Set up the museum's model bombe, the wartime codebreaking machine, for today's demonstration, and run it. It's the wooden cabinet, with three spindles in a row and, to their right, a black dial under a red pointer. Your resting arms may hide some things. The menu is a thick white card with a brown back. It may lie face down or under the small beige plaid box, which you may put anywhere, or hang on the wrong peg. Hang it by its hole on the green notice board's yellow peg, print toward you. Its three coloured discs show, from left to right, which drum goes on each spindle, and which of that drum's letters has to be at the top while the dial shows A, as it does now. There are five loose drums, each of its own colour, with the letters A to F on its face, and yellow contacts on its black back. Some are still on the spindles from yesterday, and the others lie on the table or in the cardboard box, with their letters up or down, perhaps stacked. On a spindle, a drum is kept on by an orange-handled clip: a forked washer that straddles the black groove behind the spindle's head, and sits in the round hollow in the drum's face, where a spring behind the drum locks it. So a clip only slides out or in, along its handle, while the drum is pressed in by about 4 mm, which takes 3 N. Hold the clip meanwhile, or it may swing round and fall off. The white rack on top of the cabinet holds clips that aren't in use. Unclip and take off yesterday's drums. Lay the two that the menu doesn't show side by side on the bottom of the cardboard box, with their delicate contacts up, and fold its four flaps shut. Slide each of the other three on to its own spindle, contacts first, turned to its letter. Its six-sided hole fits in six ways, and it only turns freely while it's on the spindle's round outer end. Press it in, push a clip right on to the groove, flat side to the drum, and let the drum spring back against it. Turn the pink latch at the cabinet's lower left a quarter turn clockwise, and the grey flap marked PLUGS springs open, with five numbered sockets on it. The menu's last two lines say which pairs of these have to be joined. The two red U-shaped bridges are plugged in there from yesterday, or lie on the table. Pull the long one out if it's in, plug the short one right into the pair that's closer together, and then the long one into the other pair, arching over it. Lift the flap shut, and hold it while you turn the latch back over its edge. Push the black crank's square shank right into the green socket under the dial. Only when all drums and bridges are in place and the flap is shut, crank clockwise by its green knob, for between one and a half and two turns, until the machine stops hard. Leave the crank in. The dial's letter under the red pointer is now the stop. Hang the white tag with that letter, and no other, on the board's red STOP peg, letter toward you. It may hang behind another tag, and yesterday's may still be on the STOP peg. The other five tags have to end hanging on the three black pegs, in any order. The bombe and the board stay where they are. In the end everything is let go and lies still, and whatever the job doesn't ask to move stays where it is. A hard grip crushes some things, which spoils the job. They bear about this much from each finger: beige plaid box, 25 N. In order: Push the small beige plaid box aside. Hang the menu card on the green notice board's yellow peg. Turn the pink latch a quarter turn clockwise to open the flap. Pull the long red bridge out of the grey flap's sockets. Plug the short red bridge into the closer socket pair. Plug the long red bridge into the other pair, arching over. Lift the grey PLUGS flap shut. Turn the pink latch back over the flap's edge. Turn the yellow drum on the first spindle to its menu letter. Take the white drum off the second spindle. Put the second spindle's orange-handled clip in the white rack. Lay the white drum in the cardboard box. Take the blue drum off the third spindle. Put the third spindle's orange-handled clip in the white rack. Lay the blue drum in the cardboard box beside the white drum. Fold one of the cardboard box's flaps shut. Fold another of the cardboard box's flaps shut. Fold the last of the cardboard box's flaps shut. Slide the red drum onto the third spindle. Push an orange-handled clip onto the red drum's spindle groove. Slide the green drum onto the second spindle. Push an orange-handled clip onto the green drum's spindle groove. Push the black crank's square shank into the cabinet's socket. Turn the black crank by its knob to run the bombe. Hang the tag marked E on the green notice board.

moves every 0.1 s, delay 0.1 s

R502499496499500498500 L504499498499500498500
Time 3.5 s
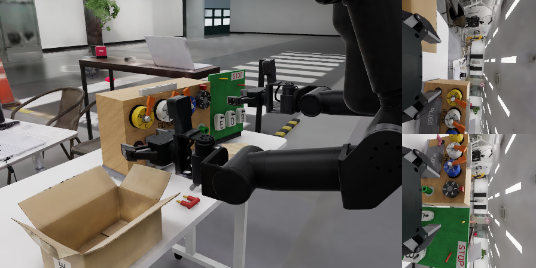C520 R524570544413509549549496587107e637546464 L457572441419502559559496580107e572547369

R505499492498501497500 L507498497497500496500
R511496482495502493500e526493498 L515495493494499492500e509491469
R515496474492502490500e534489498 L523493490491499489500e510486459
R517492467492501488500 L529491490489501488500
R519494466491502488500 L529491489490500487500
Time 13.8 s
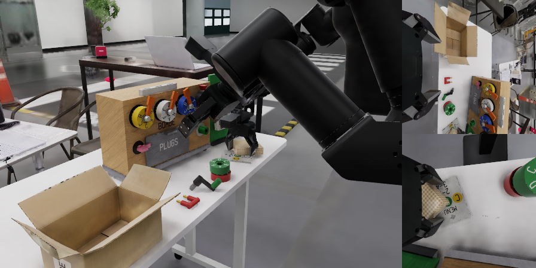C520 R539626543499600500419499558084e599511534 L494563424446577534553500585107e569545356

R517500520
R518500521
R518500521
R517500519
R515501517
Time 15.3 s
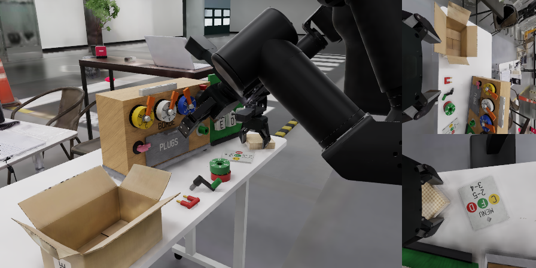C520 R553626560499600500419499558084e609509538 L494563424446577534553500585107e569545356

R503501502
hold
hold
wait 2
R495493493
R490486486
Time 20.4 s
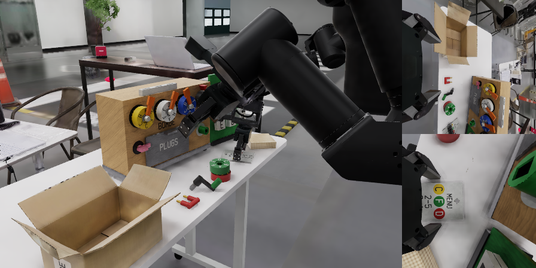C520 R535630537488599503528501596103e603527522 L494563424446577534553500585107e569545356

R500501499500500500484
R501501500500500500484
R501500500500500500484
R501500501500500499487
R501500501500500499492
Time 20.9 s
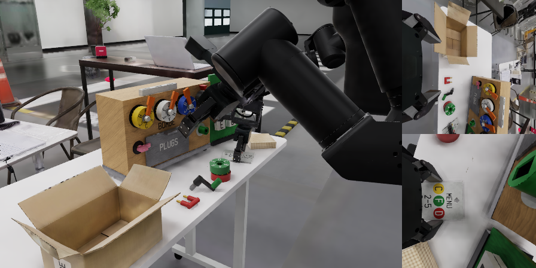C520 R535630537488599503528501596092e603527522 L494563424446577534553500585107e569545356

R500500500500500500492
R500489500500500500492
R501478500
R498464502
R498457501
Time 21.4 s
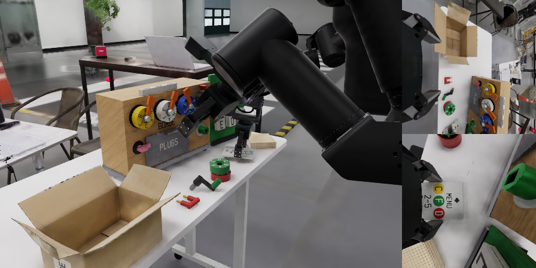C520 R536625537489599503528500596092e605526524 L494563424446577534553500585107e569545356

R496472502
R497490502
hold
hold
hold
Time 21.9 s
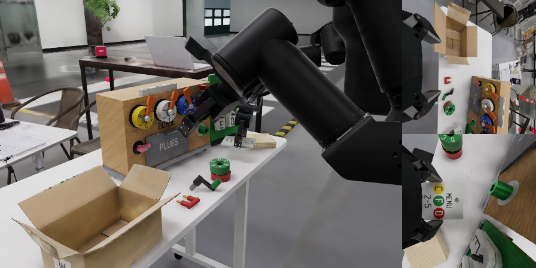C520 R536616537488599503528500596092e609524526 L494563424446577534553500585107e569545356

R498494502502502504490 L493508511501500500460
R498489504505503508490 L486515522502501501460
R499489504506503510490 L486517529502502502460e471499487
R501494501503501507490 L492511521501502501460e474498487
R501493500503501506490 L491513519501502502471
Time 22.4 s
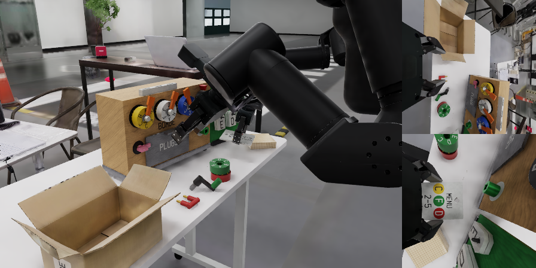C520 R535612539478597510531497595092e616525526 L489568432444575536553499585062e562545353

R499490503505503508490 L485515525502502504483
R499489503505503510490 L486518529503503504494
R501494501503502506490 L491511520503502503500e484499498
R501493502504502506490 L492511520503502504500
R498490503506502509490 L486514525504502506500
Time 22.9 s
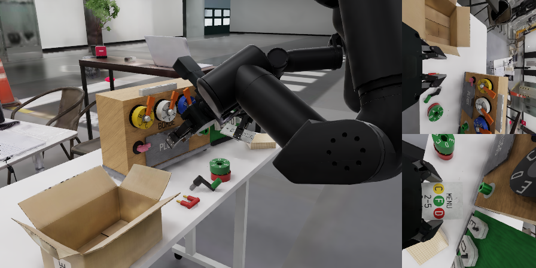C520 R534607540466592518535495593092e626526526 L482574442440569541555499583040e554544351

R500490504506503509490 L486518529505503506500
R501494501503502506490 L491512519503502504500
R500493502504502507490 L491513519504503505500
R499489504506502509490 L485513526507503509500
R500489503506503509490 L485519528506503509500
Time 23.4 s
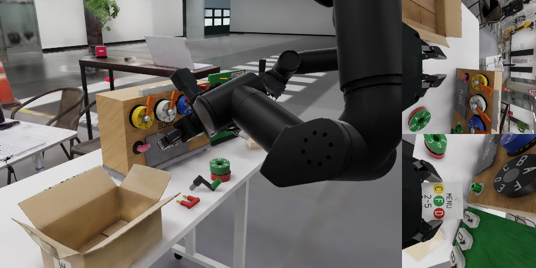C520 R533602542453584528540492591092e635526524 L475581454434558549559498581040e549545353

R501494502503502506490 L493512518504503504500
R500494502504502507490 L492511518505503506500
R498488505507503510490 L485512525508503510500
R500490502505503509490 L489517523506503508500
R500489504506503510490 L488515524507503509500
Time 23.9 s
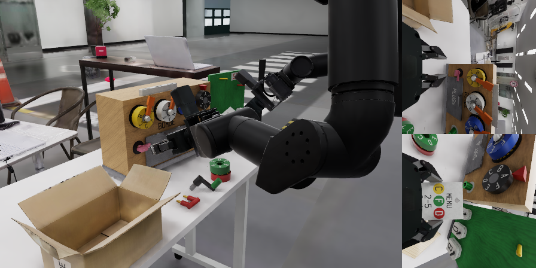C520 R532597544443572539546490588092e642525522 L468588465430541558563498577040e546547360

R499485507508504513490 L485515528510504512500
R501491503505502509490 L490514520506503508500
R501492503505502509490 L489514520506503508500
R497484507508504513490 L485511527511505513500e477500550
R499485506508505514490 L491512518506503508500e479498535
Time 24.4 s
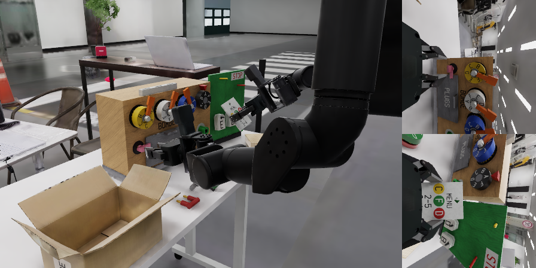C520 R531589547432553550553489584092e647526518 L462594476428518567568499573040e543549373

R499485506509505515490 L495504509
R499485508509505515490e501514480 L498497504
R498486508508504515490
R498485510508505515490
R497485511509505515490 Le491498497
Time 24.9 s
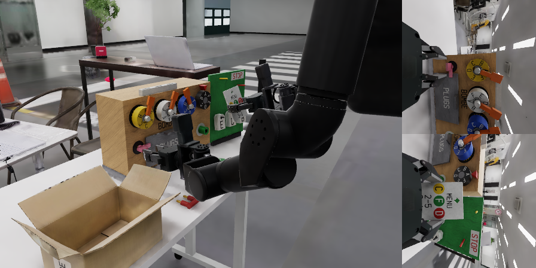C520 R529579552425523563562492578092e648532510 L461596479429512569570500572040e538549381

R496484513509505515490 Le489497496
R495485514508504513490
R496490510505503509490
R496493509503502506490
R495493510503501505490
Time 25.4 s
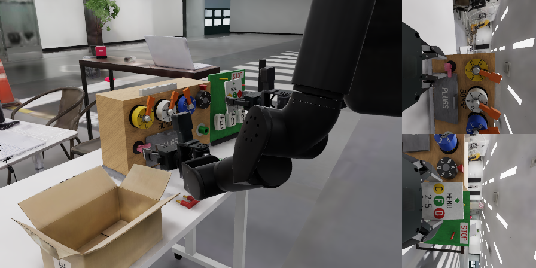C520 R528573557428498569569496572092e641538504 L461596480429512569570500571040e536548380

R495493510503501505490
R496494508503501504490 Le491497497
R497495506502501504490 Le491497497
R497495507502501504490
R496495506502501503490
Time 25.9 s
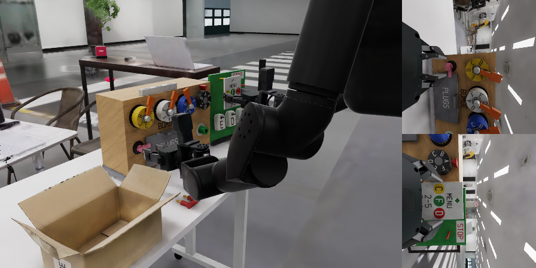C520 R526570561430490570571499571092e636540503 L461596480429512569570501571040e534547380

R496495507502501503490
R497496504
R499498501
R499498500
hold
